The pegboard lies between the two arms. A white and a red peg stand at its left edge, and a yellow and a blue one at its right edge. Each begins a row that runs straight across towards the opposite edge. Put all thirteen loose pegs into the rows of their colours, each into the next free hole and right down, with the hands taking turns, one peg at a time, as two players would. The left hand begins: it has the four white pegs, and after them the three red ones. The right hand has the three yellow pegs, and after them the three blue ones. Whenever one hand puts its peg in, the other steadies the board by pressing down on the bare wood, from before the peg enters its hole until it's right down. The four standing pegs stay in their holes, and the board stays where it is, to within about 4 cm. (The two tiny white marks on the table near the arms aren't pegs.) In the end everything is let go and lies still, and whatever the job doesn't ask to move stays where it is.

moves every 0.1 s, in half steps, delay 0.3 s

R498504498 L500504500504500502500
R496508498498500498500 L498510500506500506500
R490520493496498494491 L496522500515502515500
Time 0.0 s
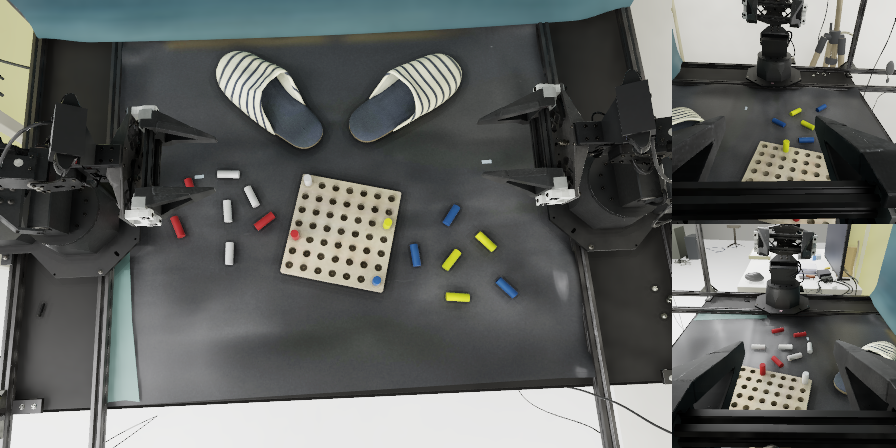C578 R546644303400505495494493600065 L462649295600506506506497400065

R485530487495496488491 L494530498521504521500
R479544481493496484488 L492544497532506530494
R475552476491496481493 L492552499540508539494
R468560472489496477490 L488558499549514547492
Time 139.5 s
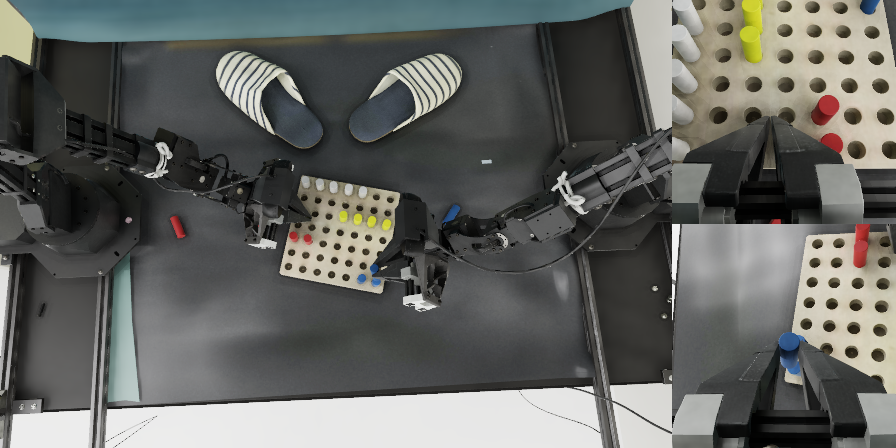C578 R512693269427567485499521598011 L487714292573567487482500402000

R472520496524508504490 L494506500
R494534494510504501490 L496506500
R509546491 L498504500
R513552489 L498504500
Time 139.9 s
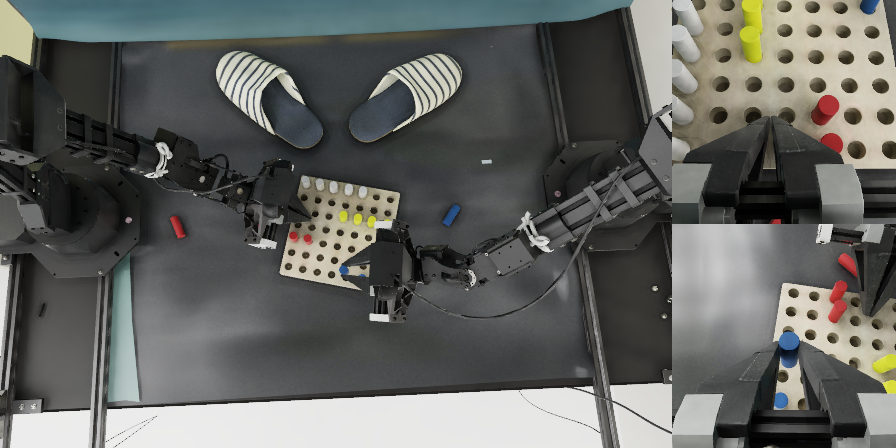C578 R501694270422562508504491600011 L487714292573567487482500402000

R515546491 L496506500
R516536493 L496506500
R514520495 L496506502
R512512495 L496506500
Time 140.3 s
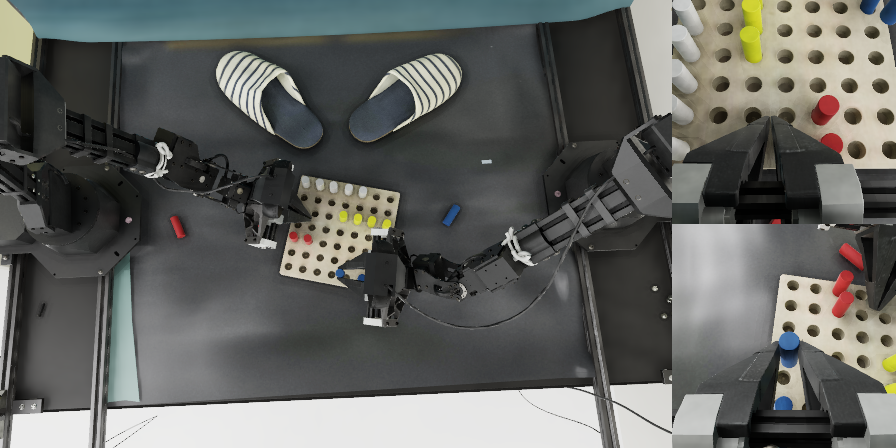C578 R500701270422561511506489599011 L487714292573567487482500402000

R510506497 L496506500
R512506497 L496506500
R512504495 L496504500
R510504497 L494506500
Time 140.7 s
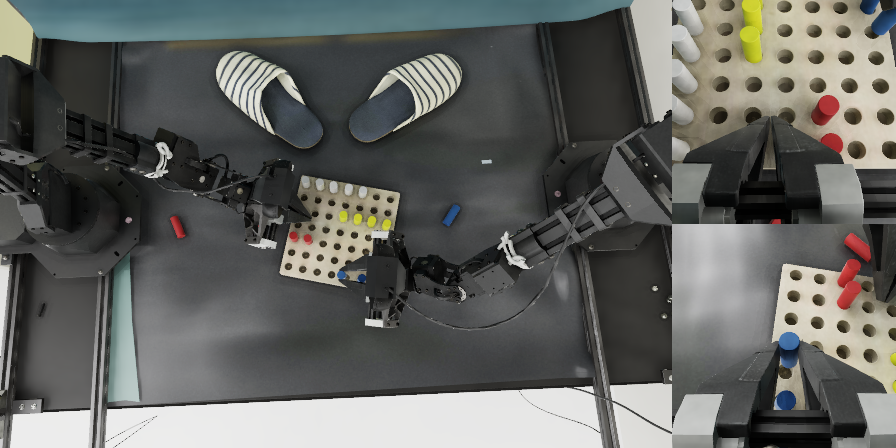C578 R501704269422561511505488599011 L487714292573567487482500402000

R508502497 L496506500
R504500498 L496506500
L498504500
L496506500
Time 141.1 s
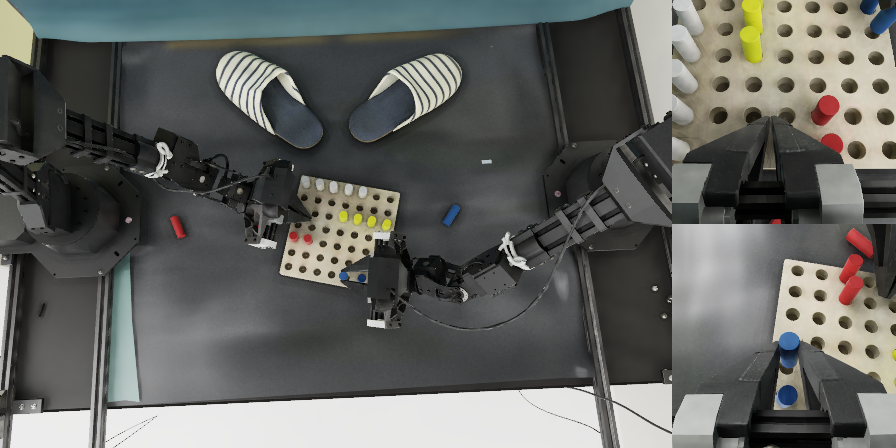C578 R502704269422562511505488599011 L487714292573567487482500402000

L496506502
L496506500
R500496498 L496506500
R500496498 L496504502
L496506500
L496506500
L496506502
R498496502 L496504500
L496506500
L496506502
L496506502
R500506502502500496490 L496504500
R504512504 L498504500
R504516502500500494490 L496504500
R502518502 L496504500
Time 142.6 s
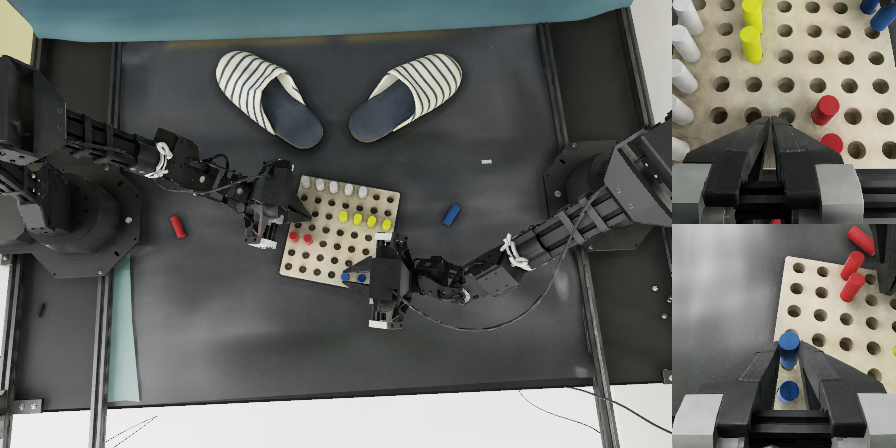C578 R502705269422562511504488599011 L487714292573567487482500402000

R502518504 L496506500
R500514504 L496506502
R500514506 L496506500
R500514506 L498504500
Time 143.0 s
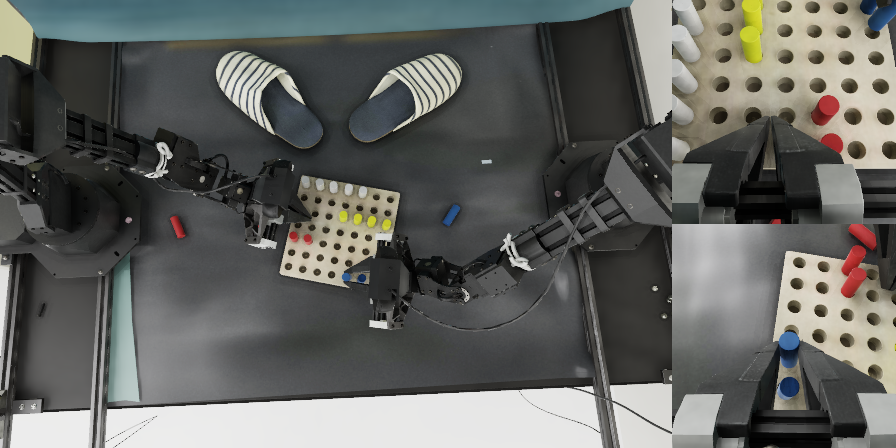C578 R503705269423563511504488599011 L487714292573567487482500402000

R502516506 L496506500
R502514504 L496506500
R500510504 L496504500
R500508504 L496504500
R500504502 L496506500
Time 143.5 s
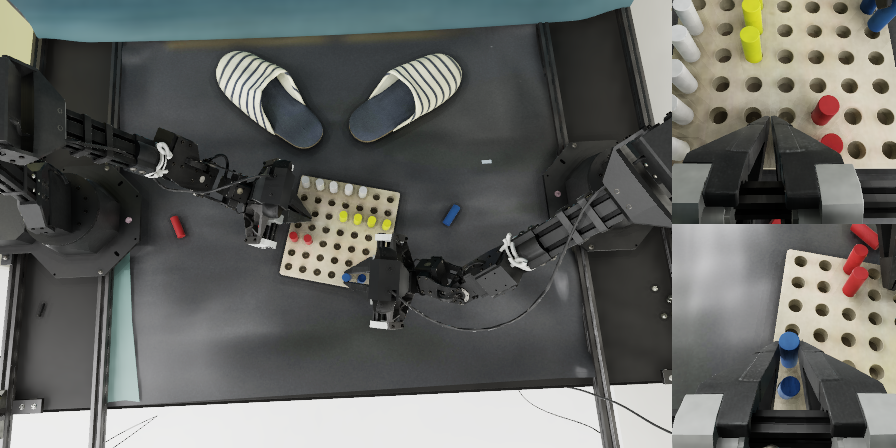C578 R503706269423564510504488599011 L487714292573567487482500402000

L496504502
L496506500
L496506500
L498504500
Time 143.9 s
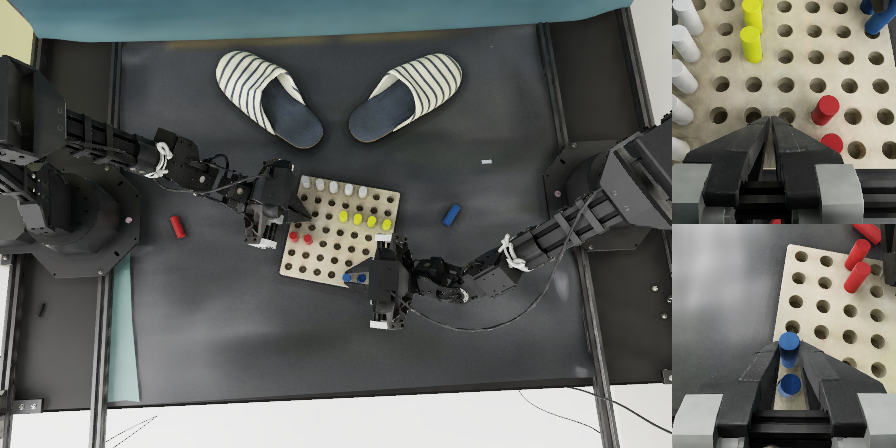C578 R503707269424564511503488599011 L487714292573567487482500402000

L496504502
L496506500
L496506500
L496506500
R498502498 L496504500
R497504492500496502490 L496504500
R495508492 L498504500
R496514494502496502490 L496506500
R498512498504498500490 L496506500
R500508504504500500490 L496504500
L496504500
L496504500
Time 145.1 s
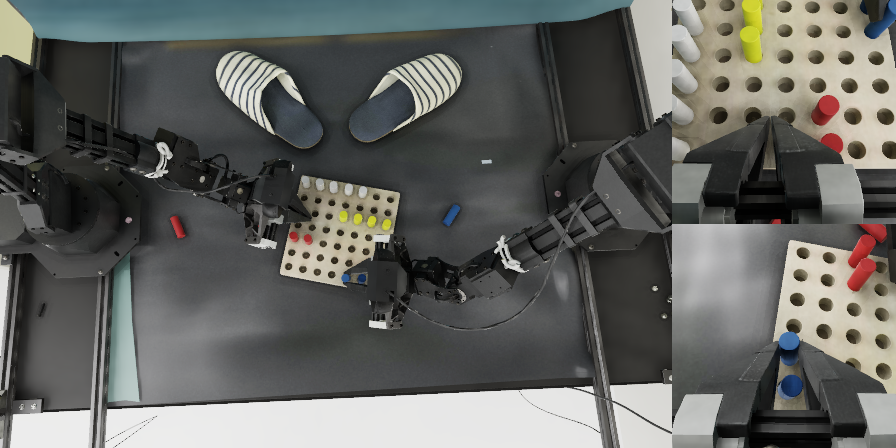C578 R502709269424564510503487599011 L487714292573567487482500402000

L498504502
L498504500
L496504500
L496506500
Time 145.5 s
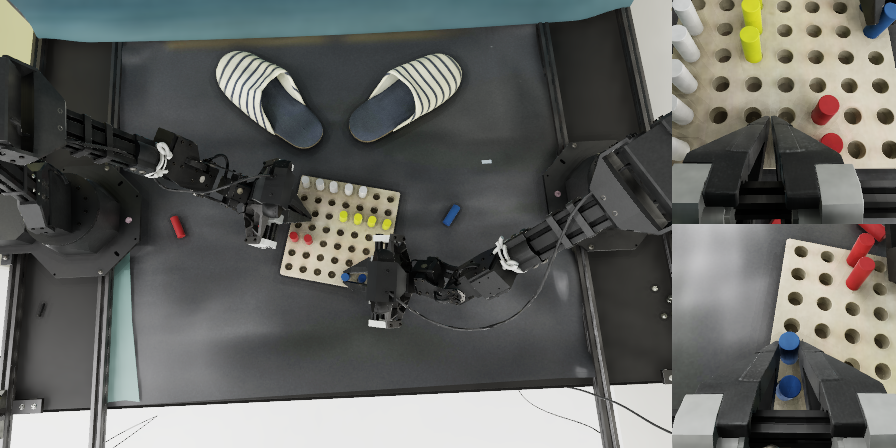C578 R502710269424563511503486599011 L487714292573567487482500402000

R498498496 L496506500
L498504502
R500500498500500500517 L498504500
R500500498500500500517 L498504500
R500500498500500500513 L496506500
L496504500
R498494498 L496504502
R498494498 L496506500
R498494498 L498504500
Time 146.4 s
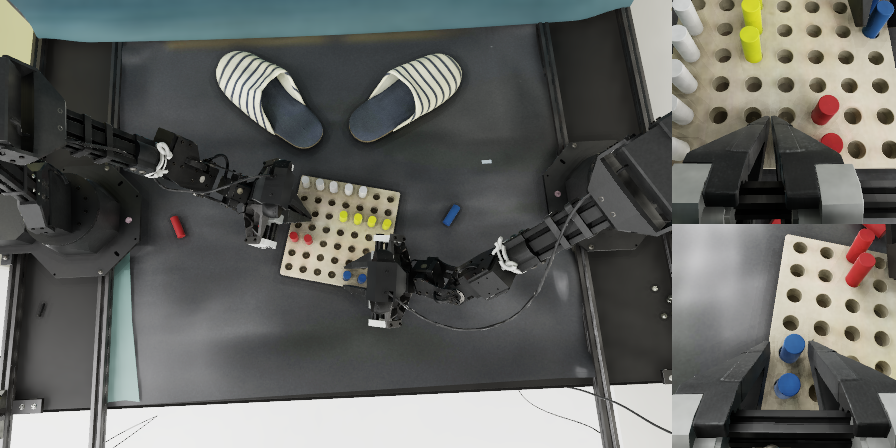C578 R503711269424564512503485599027 L487714292573567487482500402000

R496482498 L498484500
R498472500 L496464500
R498456498 L490442499506502500500
R496440496 L486424499514504497500
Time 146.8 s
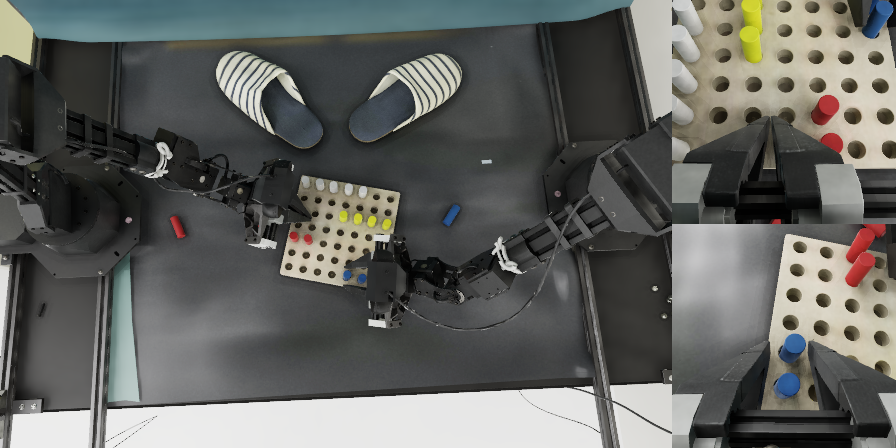C578 R503711270424564512503485599027 L487714292573567487482500402000

R502450498494502502500 L460440493530510506514
R508464503492504501500 L439464488541514515507
R519480511490508499495 L411482484554522529507
R531490522488512495495 L395486483560528538500
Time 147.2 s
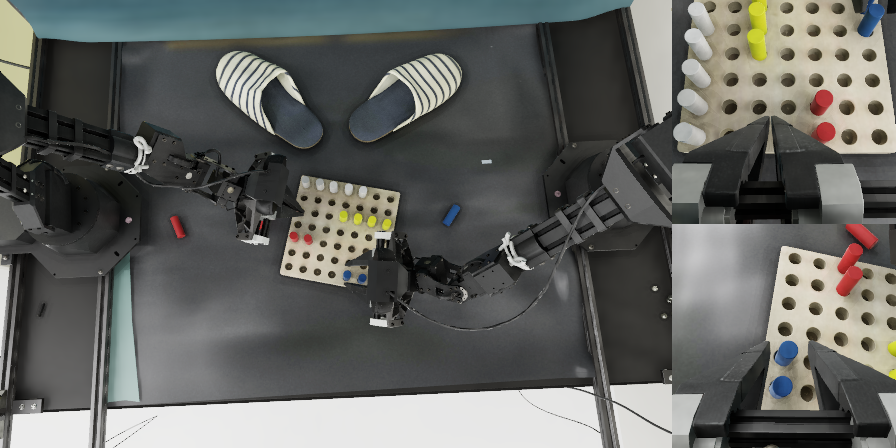C578 R503705270425564513503484599027 L483708294570571491482505402002

R538494526486514493491 L383490483557532548508
R542498529485514491494 L379492482553534553506
R540498531486514493491 L377492484548538563509
R536500530486514493494 L377492484546540571506
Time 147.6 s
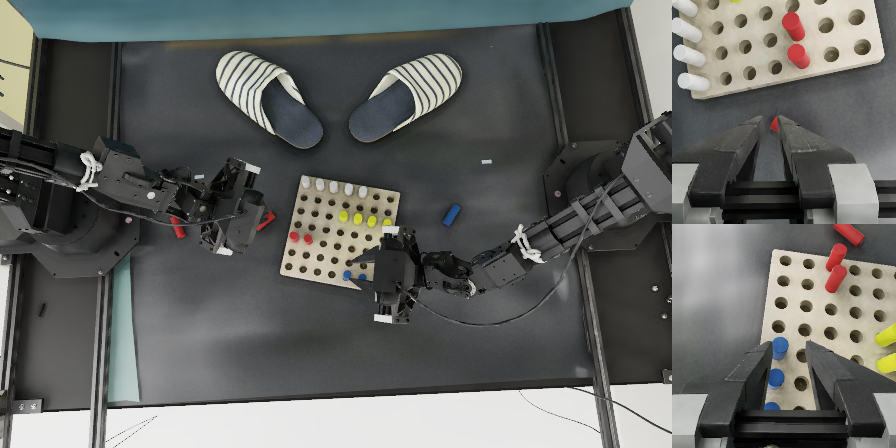C578 R506702272426566513507489599022 L466706293554584509463532413011

R527504524490510495493 L383492485543540581509
R519506515492506497495 L393490481539540585506
R513518509496504498495 L417500485531532576507
R508528504 L439510486526524564505
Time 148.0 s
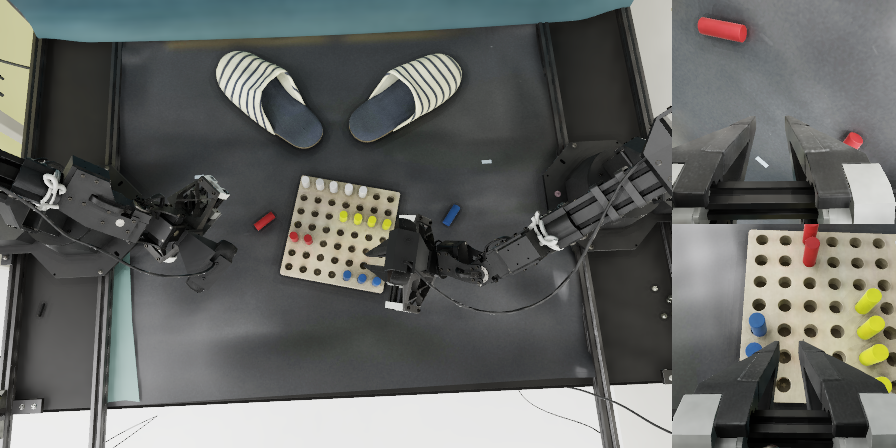C578 R512702276429569513515496599011 L441705293519594527429532437021

R506538504500500498495 L469520490516514539500
R508546504 L489524489509508521500
R508538506 L503520490502502506500
R508532506 L507516490
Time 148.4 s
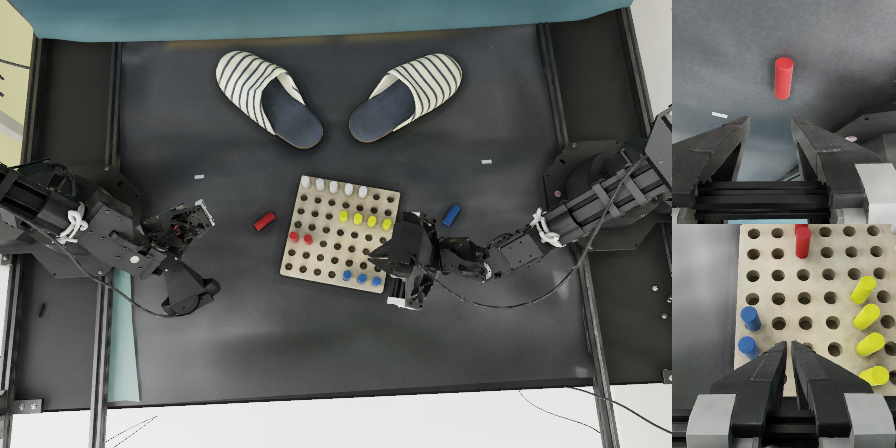C578 R513704277429570513517500598001 L425705292483588545410505456030

R508522506 L508506493
R508516506 L508502493
R508512506 L508498495
R507510508 L506498494
